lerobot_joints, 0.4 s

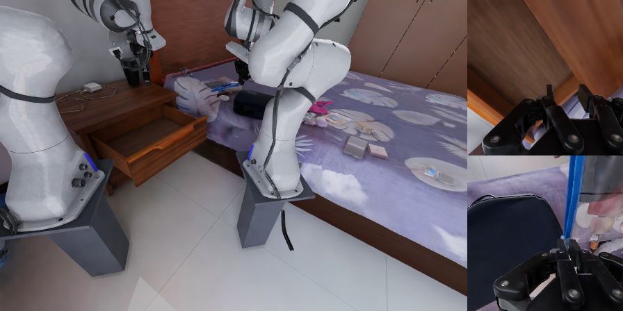R joints 0 -1 -2 -150 13 161 42, 483 -315 492, 21 7 -98, 81 54 21, 12. L joints 7 -3 -31 -151 25 159 35, 443 121 500, 27 7 -96, 95 12 28, 42. Camera -445 -26 814, 73 -24 -64, -22 -97 11
{"right_j1.pos": 0.4, "right_j2.pos": -1.0, "right_j3.pos": -1.6, "right_j4.pos": -150.1, "right_j5.pos": 13.3, "right_j6.pos": 160.6, "right_j7.pos": 42.2, "right_grip.pos": 14, "left_j1.pos": 7.3, "left_j2.pos": -3.2, "left_j3.pos": -31.2, "left_j4.pos": -150.8, "left_j5.pos": 24.7, "left_j6.pos": 159.3, "left_j7.pos": 35.2, "left_grip.pos": 47}

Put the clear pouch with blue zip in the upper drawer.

{"right_j1.pos": 4.1, "right_j2.pos": 3.3, "right_j3.pos": 1.8, "right_j4.pos": -146.9, "right_j5.pos": 10.4, "right_j6.pos": 161.7, "right_j7.pos": 50.1, "right_grip.pos": 0, "left_j1.pos": 7.6, "left_j2.pos": 0.5, "left_j3.pos": -27.4, "left_j4.pos": -149.1, "left_j5.pos": 2.5, "left_j6.pos": 163.7, "left_j7.pos": 66.5, "left_grip.pos": 47}
